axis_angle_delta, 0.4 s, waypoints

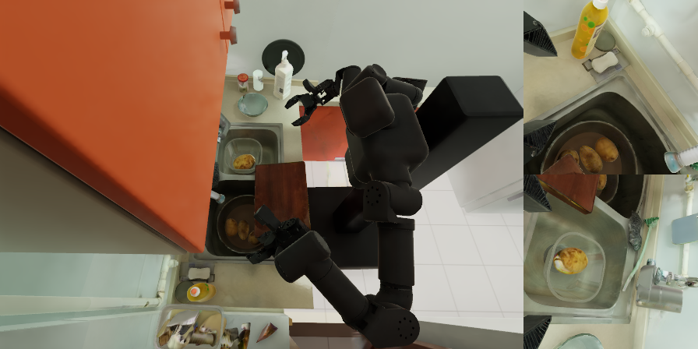R 259 -340 172, 77 21 -60, 26 -97 0, 108. L 399 319 240, 57 2 -82, -47 -81 -34, 76. Camera 370 481 1120, 1 -46 -89, -100 -1 0

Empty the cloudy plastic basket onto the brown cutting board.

left position: 1.8 4.5 4.0; rotation: 0.75 0.41 -0.51 18.3; gripper: 5.4
